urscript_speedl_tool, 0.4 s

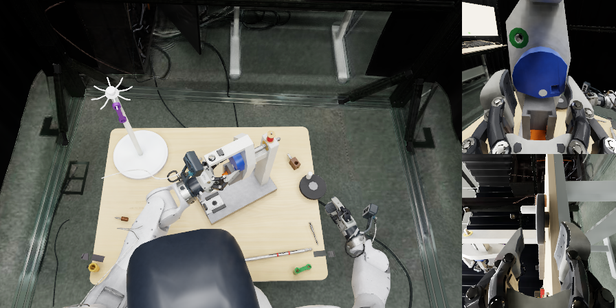R 399 1239 425, -42 0 91, 0 100 0, 41. L 25 956 447, 83 -27 48, 48 -7 -87, 66. Camera 1255, 2 90 44, 100 -2 0

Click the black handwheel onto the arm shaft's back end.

speedl(in_tool([0.001, 0.000, 0.058, -0.01, 0.00, 0.00]), a=5) # right
rq_move(170) # right
speedl(in_tool([0.000, 0.000, 0.000, 0.00, 0.00, 0.00]), a=5) # left
rq_move(205) # left
